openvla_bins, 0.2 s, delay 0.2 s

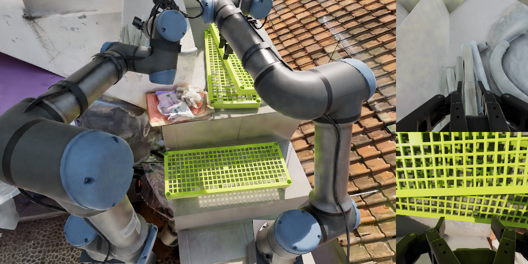R 109 -345 1006, -15 59 80, 17 81 -57, 75. L -189 -374 858, -41 -33 85, 82 28 50, 26. Camera 1019, 0 -57 -82

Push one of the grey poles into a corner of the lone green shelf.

128 128 128 128 128 128 219 127 129 129 128 128 128 77
